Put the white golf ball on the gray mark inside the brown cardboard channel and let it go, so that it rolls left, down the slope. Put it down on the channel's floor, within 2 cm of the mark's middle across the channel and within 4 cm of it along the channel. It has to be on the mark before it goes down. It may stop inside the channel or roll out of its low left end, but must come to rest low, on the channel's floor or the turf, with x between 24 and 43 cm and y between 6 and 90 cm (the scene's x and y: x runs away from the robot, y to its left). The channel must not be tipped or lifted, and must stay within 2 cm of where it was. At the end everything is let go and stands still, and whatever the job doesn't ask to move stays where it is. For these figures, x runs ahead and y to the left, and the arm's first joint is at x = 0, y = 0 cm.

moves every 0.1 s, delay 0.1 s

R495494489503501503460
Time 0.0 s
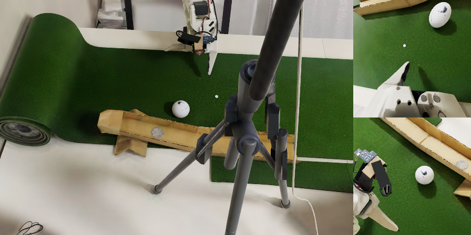C558 R516677394509582444401514505113

R490489480506502506460
R486491474508502506463
R485493470507502505482
R488496475506502503493
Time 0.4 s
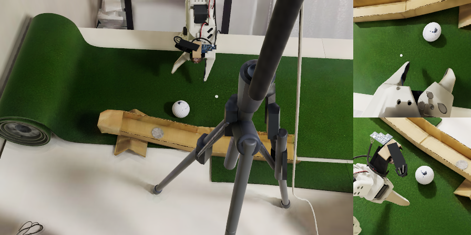C558 R512674385501587450400506508070

R489497480504501502500
R490499483503501502500
R491500485
R493500489502501501500
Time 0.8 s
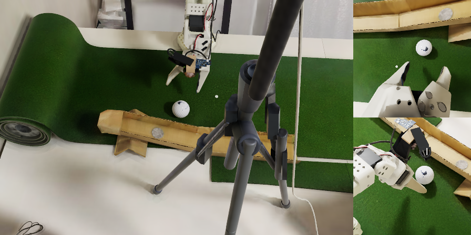C558 R508672376497589454400502510066

R495500491
R496500493502500501500
R496501494
R496501495
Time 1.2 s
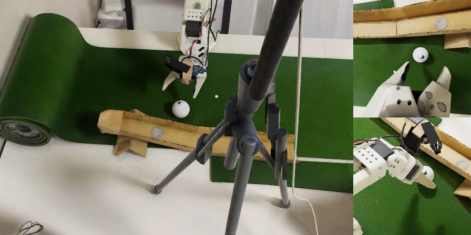C558 R505672372496589455400501510066

R497501498
R501502501503500499500
R505503504503499499500
R505502503
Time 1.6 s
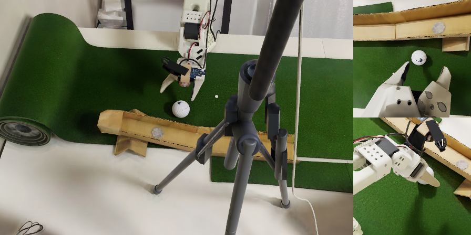C558 R504672371495589455401500510066

R503502503
R502502503
R502502503
R502502503
R502503503
R502503502
R502502503
R502501503
R502502503
R502502502
R502502502
R502502503
R502502503
R502502502
R502502503
R502502503
R501502502
R502502502
R502501503
R502502503
R502502502
R502502502
R502502502
R502502503
R503508499
R504515496502498499500
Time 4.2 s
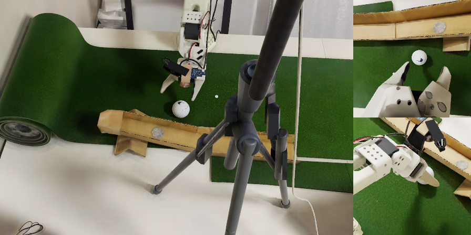C558 R505672370496589455400500509066

R504516496503498499500
R504513498503499499500
R503511498
R502510499
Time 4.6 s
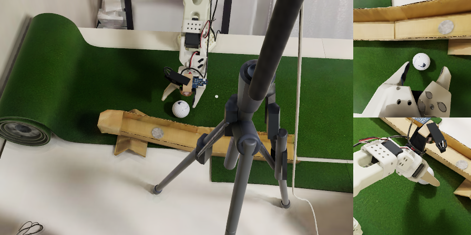C558 R506677368497590456400500508066

R502509499
R502508499
R502509499
R502508500
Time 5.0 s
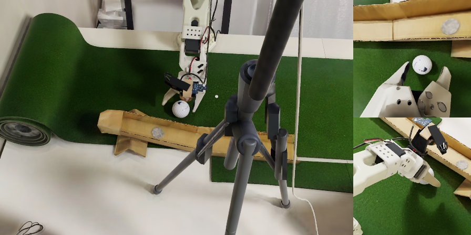C558 R505680367497590456400500508066

R502505501
R502502501
R502502502
R502502502
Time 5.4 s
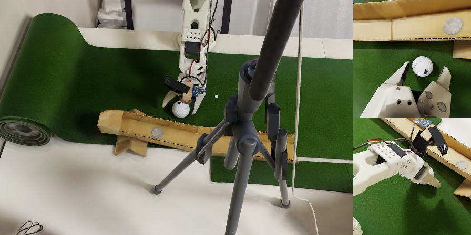C558 R506681367497590456400500508066

R502502502
R502502502
R502502502
R502502502
R502502502
R502502501
R502502502
R502502502
R502502502
R502501502
R502501501
R502502502
R502502502
R502502502
R502502502
R502501502
R502501502
R502502502
R502502502
R502502502
R502501501
R502501501501499500460
R502502502501499500460
R502502502501500500460
R502501502501500499460
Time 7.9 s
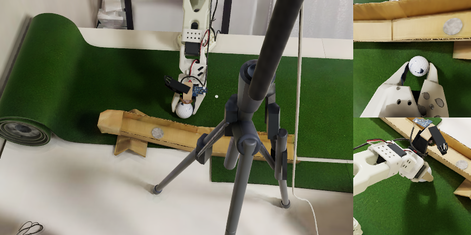C558 R506681366497590456400500507041

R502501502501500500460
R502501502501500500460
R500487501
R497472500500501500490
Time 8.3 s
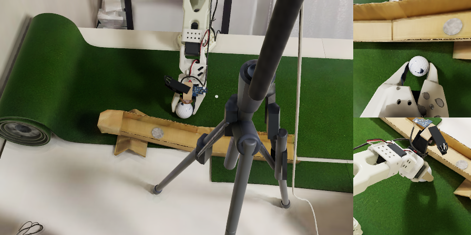C558 R506681367497590457400500507041

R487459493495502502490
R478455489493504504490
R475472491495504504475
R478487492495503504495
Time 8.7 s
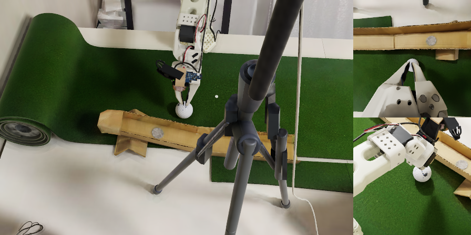C558 R500666364492587451401497511003

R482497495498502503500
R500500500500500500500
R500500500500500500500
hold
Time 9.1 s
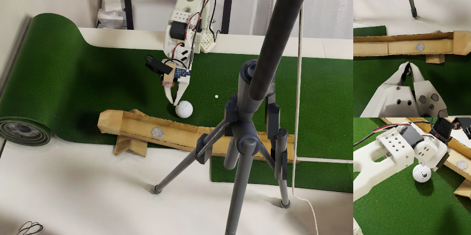C558 R494663362488585449401494513000

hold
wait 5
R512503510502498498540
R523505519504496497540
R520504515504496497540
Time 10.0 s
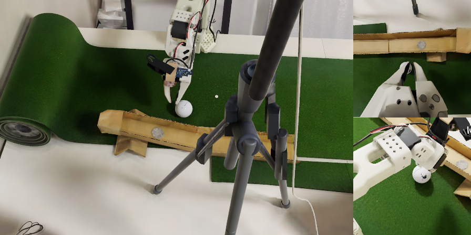C558 R497664364489586450401494511018

R516509511504498497537
R515513511504498497525
R514513510503498497513
R511510508502499498500
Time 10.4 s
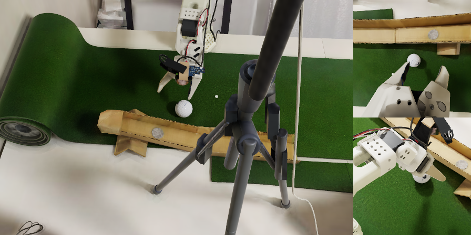C558 R503668369494589455400498508064

R510508507502498498500
R509507505
R507505504501499499500
R506505504
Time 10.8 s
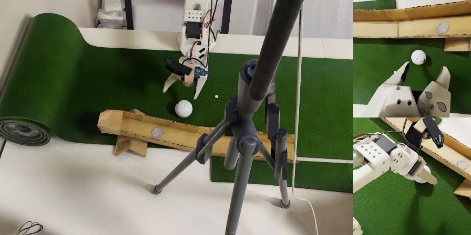C558 R506671371497590457400500506065

R506505503501499499500
R504503502
R500500501
R498500500501501500500
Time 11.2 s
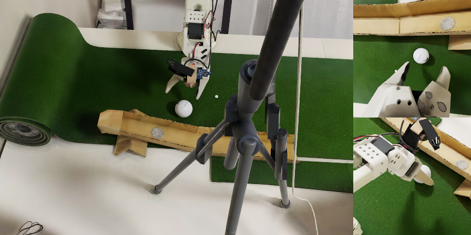C558 R508673372498590457400500505065

R498500501
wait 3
R499507496
R499513493
R500515494
R500512496
R500510497
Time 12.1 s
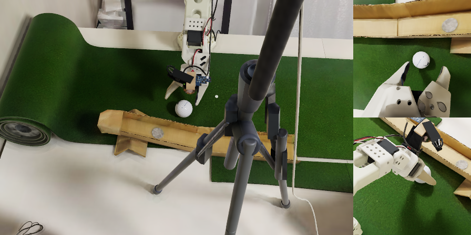C558 R507676370498590457400500506065

R500509498
R500508498
R500508498
R500508499
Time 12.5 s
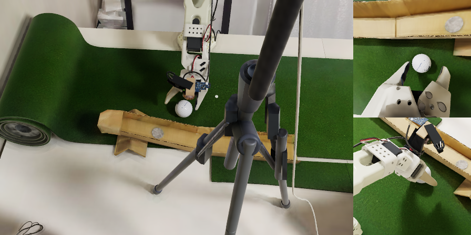C558 R507679368498590457400501506065

R500507499
R500505499
R500503500
hold
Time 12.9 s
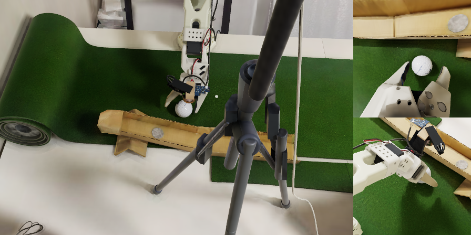C558 R507681368498591458400501506065

hold
hold
R500501501500500500460
R500501501500500500460
R501501501500500500460
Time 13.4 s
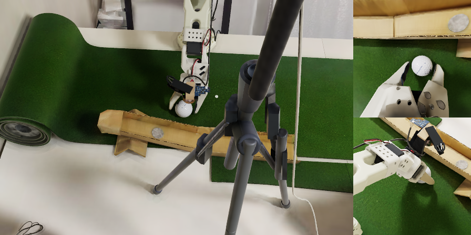C558 R507681367498590457400501506048

R501500500500500500460
R501500500500500500460
R501500501500500500460
hold
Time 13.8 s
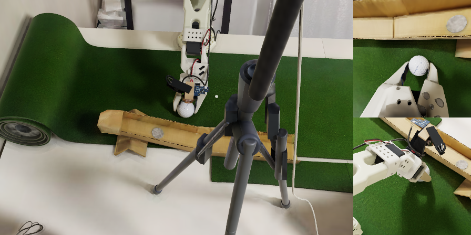C558 R507681367498590457400501507042

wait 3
R498486499
R495471498499501501490
R486458491495502503490
R476454487492504504490
R473468487492504505490
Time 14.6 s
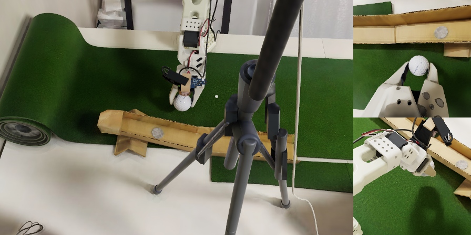C558 R504673367496591458400500508042

R477484489493503505490
R481494492496502504490
R484496493497502503490
R487495494496502503490
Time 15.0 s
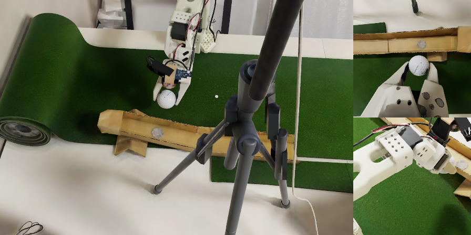C558 R494664363488586451401494514042

R490495495497501503490
R491496495498500502490
R491496496498501502490
R493497497
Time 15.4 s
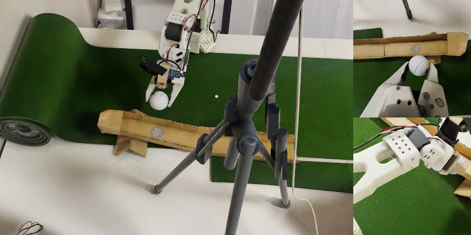C558 R490663361485584449402492516042

R499499498
R504500499500498500490
R504499499
R502499500
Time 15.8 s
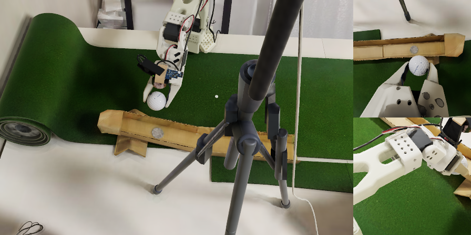C558 R490663361484584448402492517042

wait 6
R496502487
R493503476499500499490
R495502482
R496506489
R497513490
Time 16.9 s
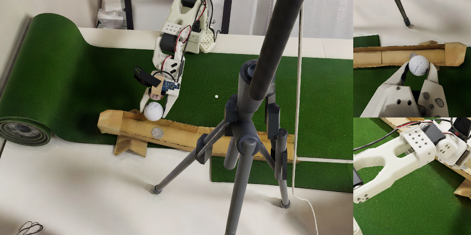C558 R488664354484584447402492516042

R497515490500501499490
R496510491
R497506492
R498506494
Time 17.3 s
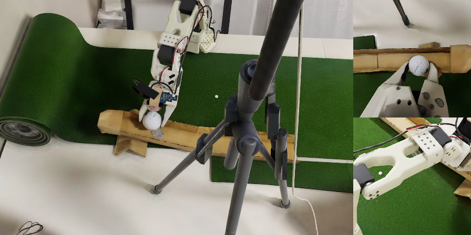C558 R487669352485584449402492516042

R499505496
R499505497
R500507499
R499508500
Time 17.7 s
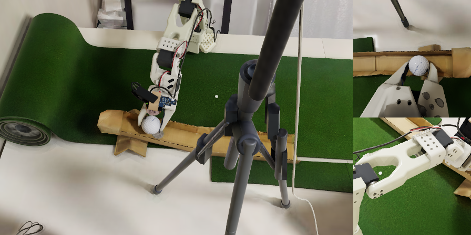C558 R486671350484583447402492516042

R500507500
R500503499
hold
hold
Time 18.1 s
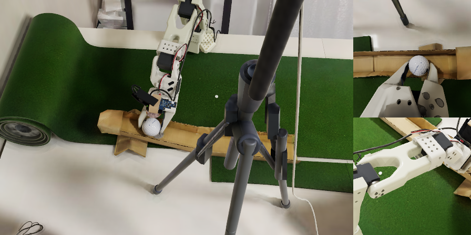C558 R486673350484584447402492516042

hold
R500501500500500500522
R500502500501501500522
R500501500500500500520
R500501501500500500506
hold
